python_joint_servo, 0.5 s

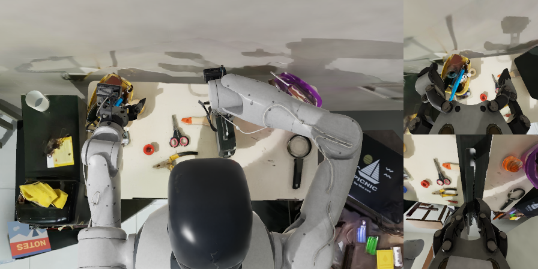R joints 14 -66 -18 -90 28 56 63, 407 -65 214, -1 2 -100, 14 -99 -2, 14. L joints 89 -85 -94 -127 77 -6 -63, 457 242 247, 81 -13 -57, -14 -99 2, 121. Camera 81 5 1758, 17 0 -99, -1 -100 0
right.servo_j([0.245, -1.160, -0.305, -1.575, 0.484, 0.977, 1.096])
right.gripper.move(0.014)
left.servo_j([1.560, -1.483, -1.633, -2.216, 1.345, -0.110, -1.105])
left.gripper.move(0.121)

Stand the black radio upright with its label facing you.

right.servo_j([0.535, -1.412, -0.718, -1.453, 1.805, 0.998, 0.229])
right.gripper.move(0.000)
